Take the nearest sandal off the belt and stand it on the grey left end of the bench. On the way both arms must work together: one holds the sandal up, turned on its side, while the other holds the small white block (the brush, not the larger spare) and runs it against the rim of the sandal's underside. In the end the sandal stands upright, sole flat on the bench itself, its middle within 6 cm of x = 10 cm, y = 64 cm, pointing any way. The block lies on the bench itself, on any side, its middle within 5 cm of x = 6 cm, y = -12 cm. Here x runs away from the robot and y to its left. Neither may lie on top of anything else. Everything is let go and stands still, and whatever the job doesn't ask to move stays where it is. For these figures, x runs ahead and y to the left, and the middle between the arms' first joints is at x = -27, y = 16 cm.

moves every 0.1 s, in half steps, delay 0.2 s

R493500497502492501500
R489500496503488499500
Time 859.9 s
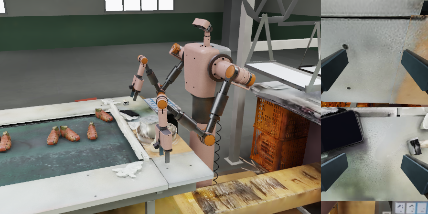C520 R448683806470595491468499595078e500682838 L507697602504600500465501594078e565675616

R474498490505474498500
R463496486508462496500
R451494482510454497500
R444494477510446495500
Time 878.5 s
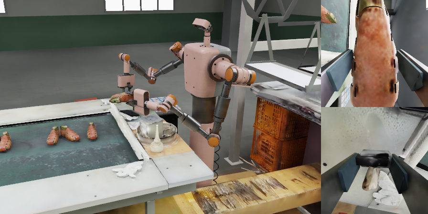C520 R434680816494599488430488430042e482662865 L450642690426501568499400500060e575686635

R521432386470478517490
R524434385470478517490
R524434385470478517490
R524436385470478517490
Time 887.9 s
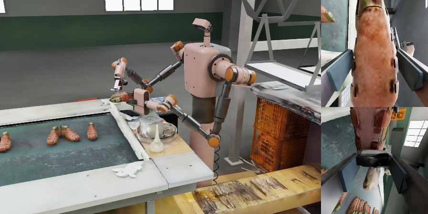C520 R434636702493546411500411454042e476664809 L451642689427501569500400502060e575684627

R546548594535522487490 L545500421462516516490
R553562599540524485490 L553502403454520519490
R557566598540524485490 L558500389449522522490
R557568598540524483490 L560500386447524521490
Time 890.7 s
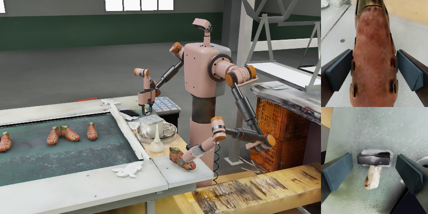C520 R476699775500600500431501428062e489677833 L532696592454571553576500565060e633667592

R498424495 L501512498
R497426497 L503508497
R499446497e462470475 L503506499
R499464497e467474490 L501504498
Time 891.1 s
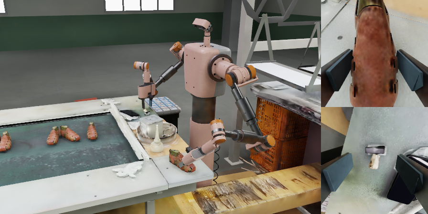C520 R476685775500600501430501428062e484674827 L532698592454571554576500565060e634668593

R498482499 L501504498
R498494499 L501504498
L501504498
L501504498
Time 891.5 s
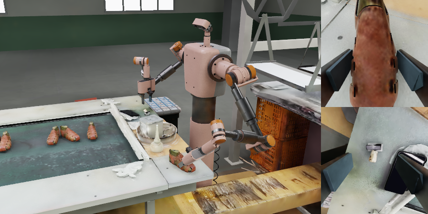C520 R475680774500600499430500428062e479670824 L532698592454571554576500565060e634668593

L501504498
L503504499
L503504499
L501504498
L501504498500500500518
L501504496500500500518
L503504499501500498513
L503502499
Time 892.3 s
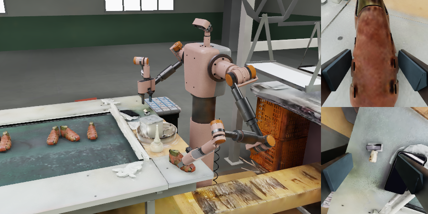C520 R476680774500600500430500428062e479670824 L532698592454570554576500565077e634668593

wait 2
L504492495
L505480493
L512456485
L516434480
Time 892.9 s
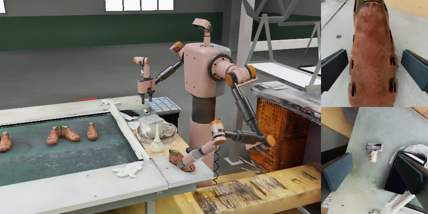C520 R476680774500600500430500428062e479670824 L532697591454571554576499565077e634667592

L518420475
L521414472
L517432477e491484479
L510454485e488492487
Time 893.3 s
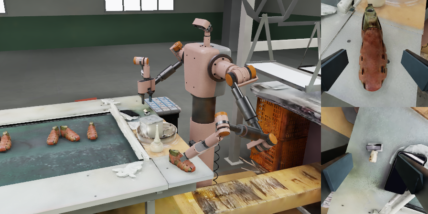C520 R476680774500600500430500428062e479670824 L536682587455571554576499565077e634663588

L503478493
L501492498
hold
hold
